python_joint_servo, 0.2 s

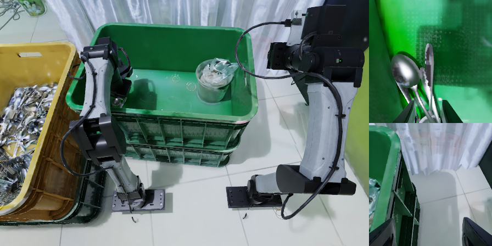R joints -4 81 117 -75 0 0, 330 -254 522, 78 -6 -62, -8 -100 0, 59. L joints 7 104 107 -84 -6 22, 361 287 311, 15 12 -98, -24 -96 -15, 23. Camera -120 33 941, 48 0 -87, -3 -100 -2
right.servo_j([-0.069, 1.414, 2.050, -1.305, 0.005, 0.003])
right.gripper.move(0.059)
left.servo_j([0.115, 1.812, 1.876, -1.466, -0.099, 0.379])
left.gripper.move(0.023)

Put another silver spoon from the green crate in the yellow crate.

right.gripper.move(0.060)
left.servo_j([0.118, 1.829, 1.868, -1.475, -0.099, 0.376])
